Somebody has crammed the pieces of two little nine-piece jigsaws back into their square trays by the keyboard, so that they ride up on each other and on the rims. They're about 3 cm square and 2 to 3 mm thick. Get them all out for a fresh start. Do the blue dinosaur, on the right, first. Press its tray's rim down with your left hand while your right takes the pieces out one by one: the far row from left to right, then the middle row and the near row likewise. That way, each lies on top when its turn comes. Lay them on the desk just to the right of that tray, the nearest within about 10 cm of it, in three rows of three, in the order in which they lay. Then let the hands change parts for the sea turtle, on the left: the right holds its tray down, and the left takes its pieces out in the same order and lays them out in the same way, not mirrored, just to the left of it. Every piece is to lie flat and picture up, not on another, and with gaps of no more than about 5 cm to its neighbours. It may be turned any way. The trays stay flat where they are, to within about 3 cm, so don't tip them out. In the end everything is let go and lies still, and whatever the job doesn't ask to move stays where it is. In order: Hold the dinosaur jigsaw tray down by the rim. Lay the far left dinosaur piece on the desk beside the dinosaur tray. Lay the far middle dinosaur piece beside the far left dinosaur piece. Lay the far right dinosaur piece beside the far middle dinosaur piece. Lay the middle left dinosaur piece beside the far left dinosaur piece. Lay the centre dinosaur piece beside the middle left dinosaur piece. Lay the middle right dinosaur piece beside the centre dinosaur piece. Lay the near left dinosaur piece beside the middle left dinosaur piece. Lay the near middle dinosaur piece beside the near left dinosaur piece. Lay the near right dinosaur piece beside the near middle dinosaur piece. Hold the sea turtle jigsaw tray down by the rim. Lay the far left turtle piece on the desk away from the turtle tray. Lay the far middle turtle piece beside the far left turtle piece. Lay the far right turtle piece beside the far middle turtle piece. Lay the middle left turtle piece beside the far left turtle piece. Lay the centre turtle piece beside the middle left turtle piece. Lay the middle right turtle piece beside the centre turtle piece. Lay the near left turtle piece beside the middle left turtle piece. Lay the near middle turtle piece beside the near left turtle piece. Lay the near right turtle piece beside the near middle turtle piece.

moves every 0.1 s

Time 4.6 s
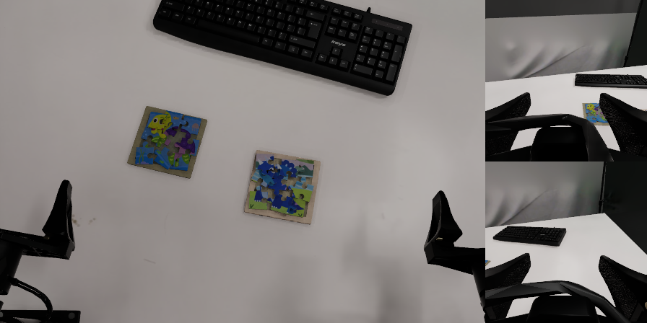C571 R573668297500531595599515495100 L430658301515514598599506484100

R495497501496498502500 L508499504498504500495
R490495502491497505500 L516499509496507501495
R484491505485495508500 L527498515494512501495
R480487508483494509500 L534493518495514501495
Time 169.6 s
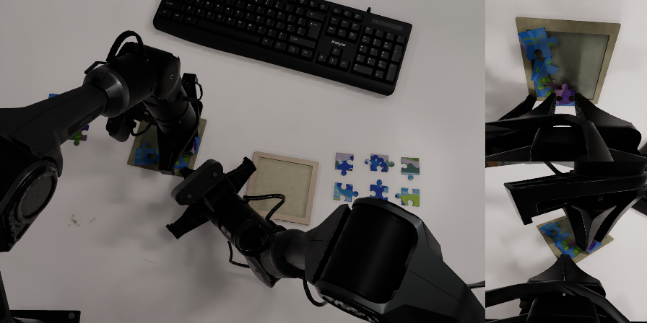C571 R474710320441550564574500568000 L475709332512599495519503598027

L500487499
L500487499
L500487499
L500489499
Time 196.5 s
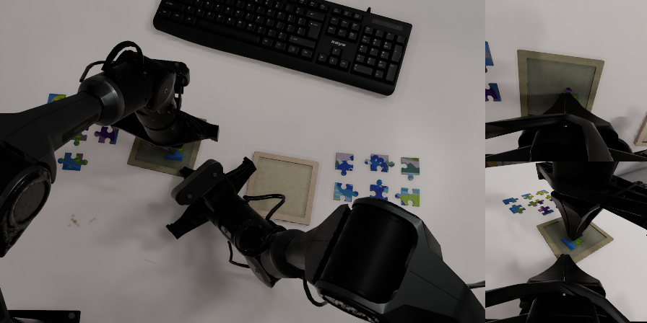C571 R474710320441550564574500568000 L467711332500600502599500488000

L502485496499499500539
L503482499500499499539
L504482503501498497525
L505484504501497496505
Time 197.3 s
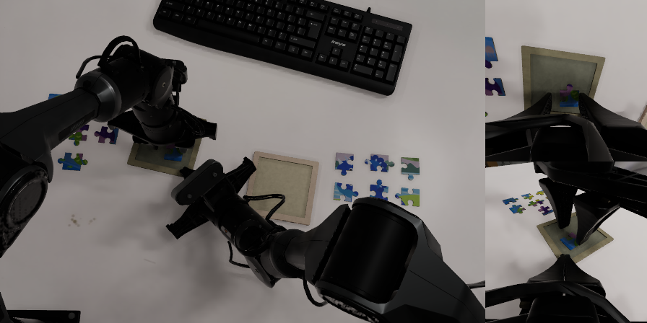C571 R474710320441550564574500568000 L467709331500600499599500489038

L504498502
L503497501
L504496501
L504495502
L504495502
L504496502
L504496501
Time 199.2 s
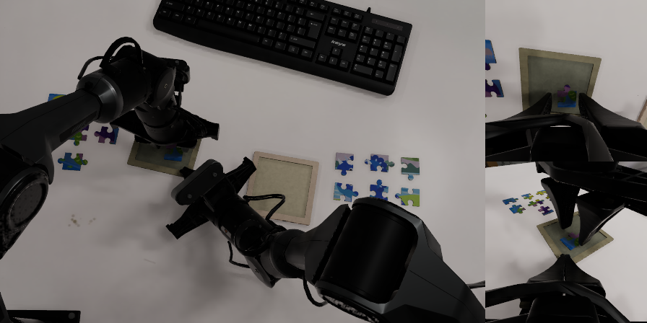C571 R474710320441550564574500568000 L468709332500600501599500488038

L502511494
L499512493
L498511493
L497510493
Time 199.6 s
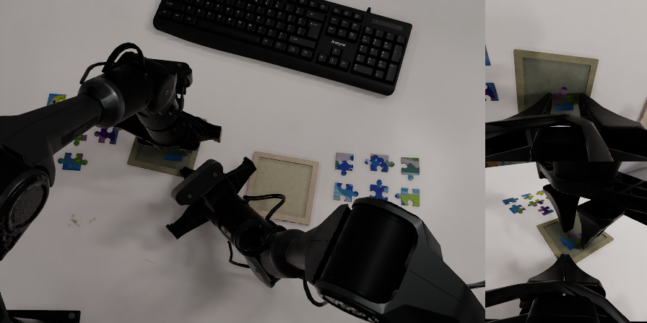C571 R474710320441550564574500568000 L469710332502600503599499487038

L497510492498500501495
L497509492498500501495
L497508493498500501495
L497507493497500501495
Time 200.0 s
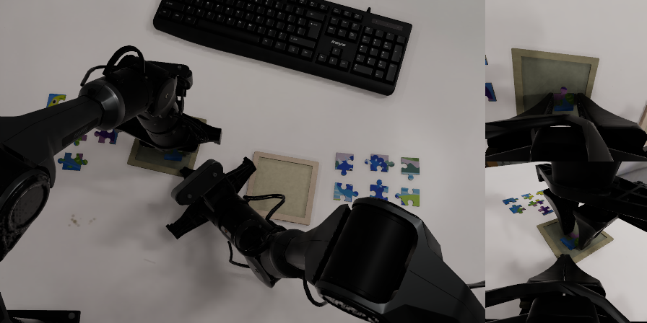C571 R474710320441550564574500568000 L469711331502600504599499487033

L497507494497500501495
L497506494498500501495
L497505495498500501495
L498504496498500501495
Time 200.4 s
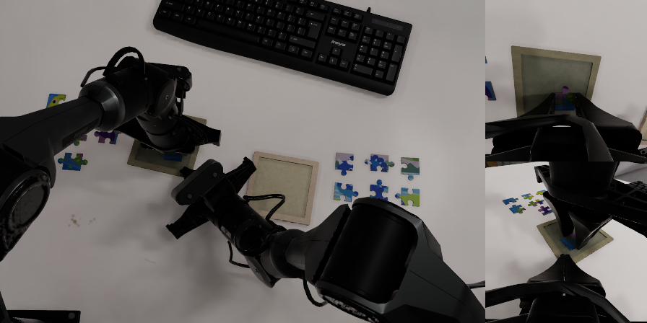C571 R474710320441550564574500568000 L469711331501600503599499487027

L498504497498500501495
L498503497499500501495
L499496501499500501509
L501489504
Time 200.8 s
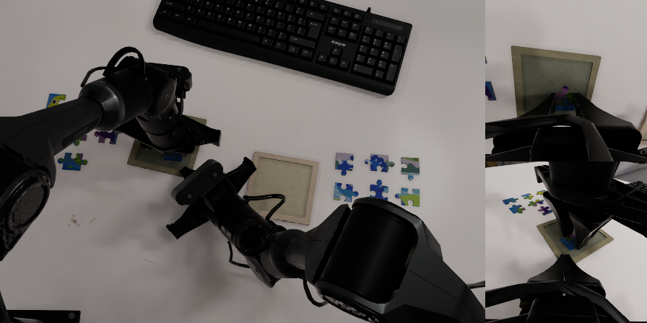C571 R474710320441550564574500568000 L469711331501600503599499487027

L501485505
L501483505
L502485506
L502487507503499498500
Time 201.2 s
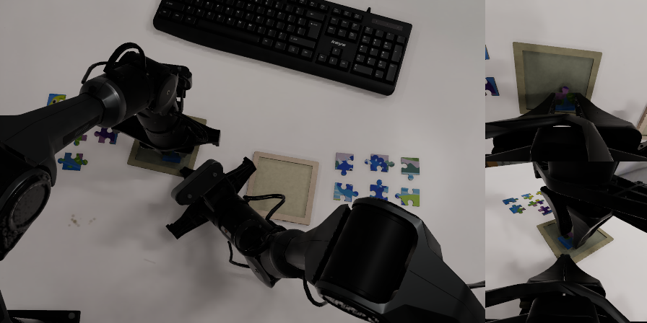C571 R474710320441550564574500568000 L468710330499600500599501487027

L503487508503499498500
L503488508503499498500
L503488508503499498500
L503488508504499498500
L502489507503500499500
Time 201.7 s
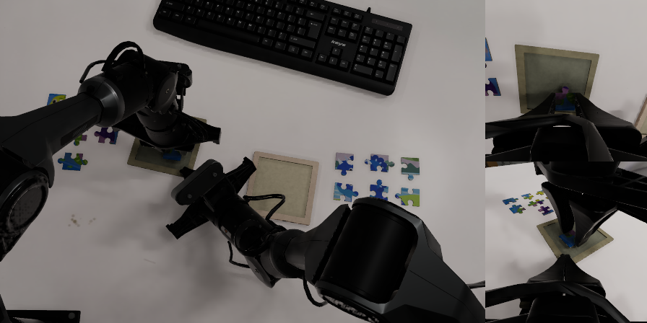C571 R474710320441550564574500568000 L469709331500600501599500487027

L502492505
L501496503
hold
hold
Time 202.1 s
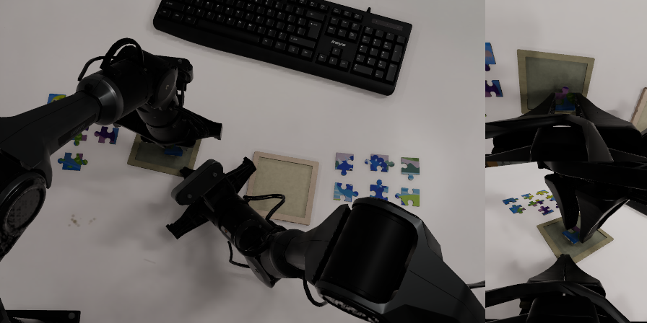C571 R474710320441550564574500568000 L469707332501600502599499487027

hold
L487500497
L475500494500499500500
L463502491
L458503489500498500500
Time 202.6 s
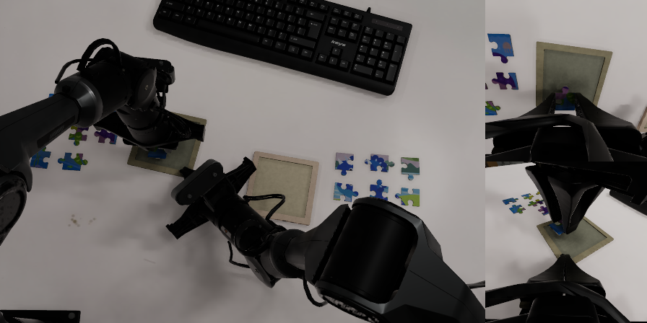C571 R474710320441550564574500568000 L461706330501600501599500489027

L461503490
L461504490
L460505490501500499500
L462505491
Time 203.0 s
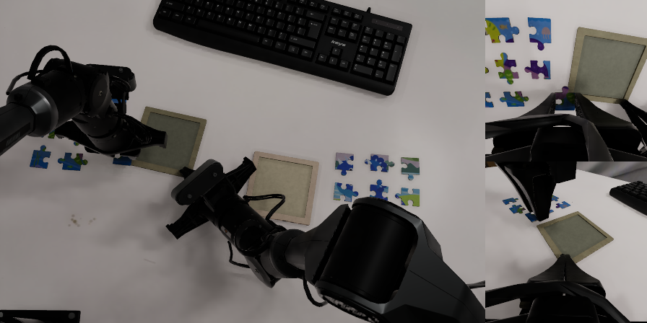C571 R474710320441550564574500568000 L447706327501600502600499490027

L470509492501499499500
L478512494
L490515494
L498516494500501498500
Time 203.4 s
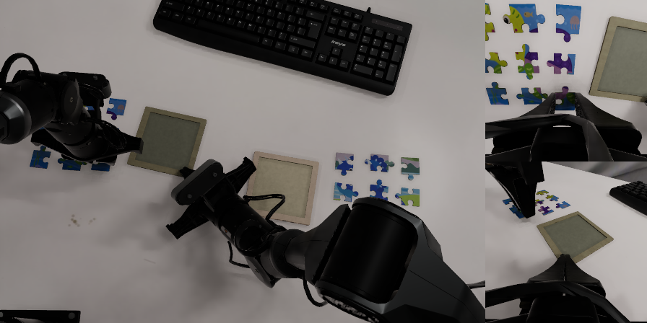C571 R474710320441550564574500568000 L439708325501600502600499491027

L502513495
L502511496
R497494504 L500507498499499500514
R494487507 L499503500499499501508
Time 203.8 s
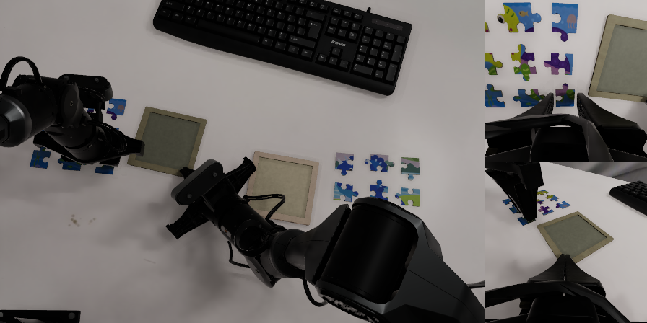C571 R474710320441550563573500568000 L440709325503600503599498490035

R493476508 L499498499
R492465508 L499493499
R492456508 L498484500499500500540
R490447511504500504500 L497475501500501500540
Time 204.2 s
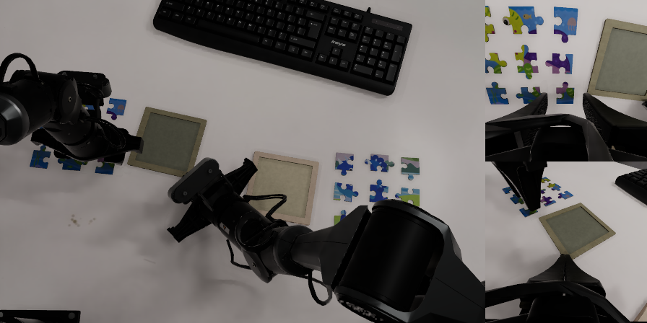C571 R475711316446562557572499569000 L440706325502600503600498491060

R492446510506501507540 L493472506500503501539
R493442511510502511540 L490475508499505501520
R494442512511503512535 L489480509499506501507
R492446513512503513516 L491486506499506501500
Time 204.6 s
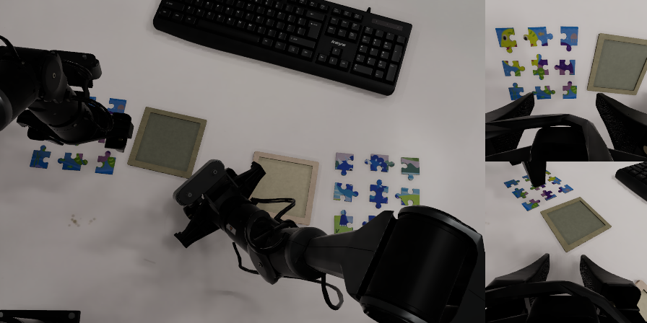C571 R479708314448565555572500569047 L437698329502600503599498487089

R490447513512502513505 L491493506499505501500
R490448512512502513500 L492498506499505501500
R489448513512503513500 L492500506499505501500
R488448514513503514500 L493503505499505501500
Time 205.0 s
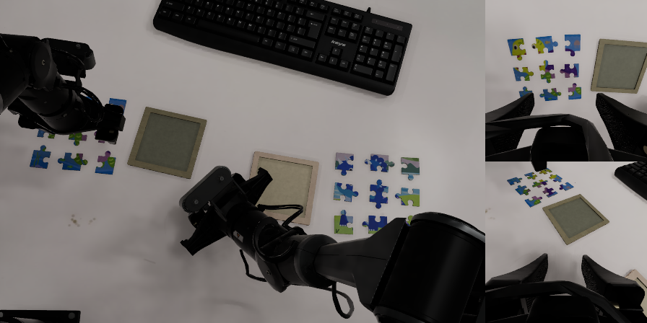C571 R481707311448566554572500570049 L435695331502600504598499482089

R488448515513503514500 L493505504498504501500
R488448516513502514500 L494506504498504501500
R487448516513503514500 L494506504498504501500
R485449518513503514500 L496506502498503501500
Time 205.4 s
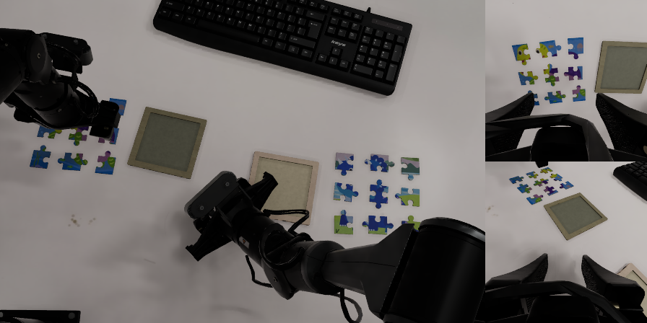C571 R483706309448566554572499570049 L433695333501600504598499479089

R483450520513503514500 L498506500498502501500
R483450521513503514500 L499506499
R482450521513502514500 L499506499
R482451521513502514500 L499506499
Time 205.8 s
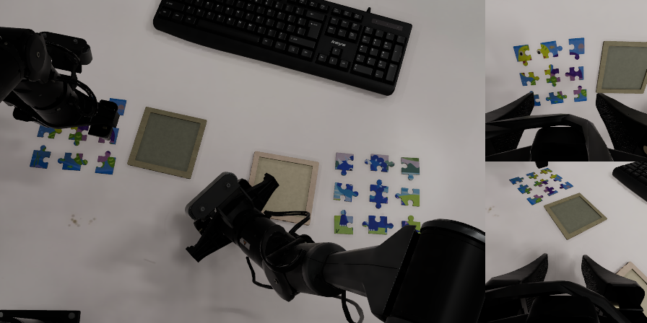C571 R483705309448565555572500569049 L433695333501600504598500478089

R482451522513502514500 L499505499
R485457519511502512500 L500504499
R488468515508502509500 L500502499
R492480510506501506500
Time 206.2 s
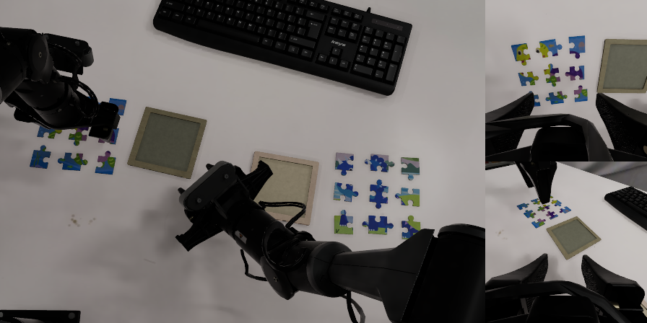C571 R480696312443556560573501569049 L433696333501600502598500478089

R496490506504501503500
R499496503
hold
hold
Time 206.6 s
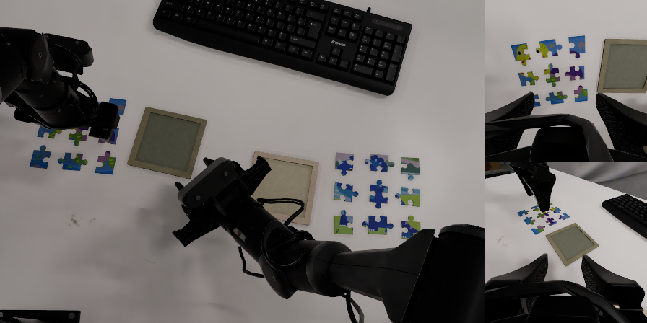C571 R479694313442553562573500568049 L433696333501600502597500478089

hold
hold
hold
hold
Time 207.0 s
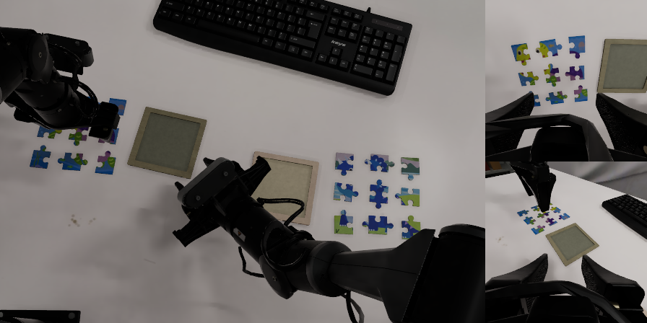C571 R479694313442553562573500568049 L433696333501600502597500478089

hold
hold
hold
hold
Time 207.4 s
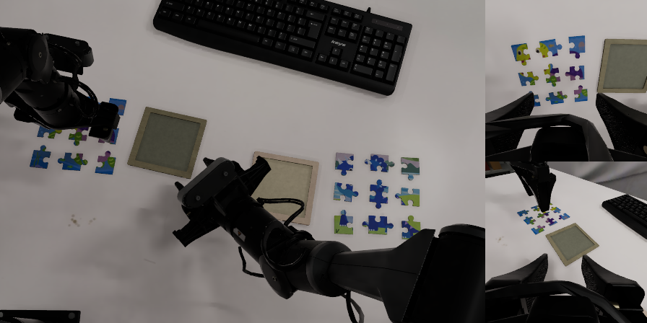C571 R479694313442553562573500568049 L433696333501600502597500478089

hold
hold
hold
hold
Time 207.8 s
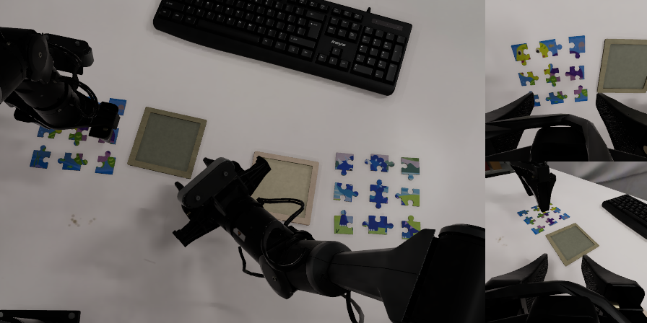C571 R479694313442553562573500568049 L433696333501600502597500478089

done
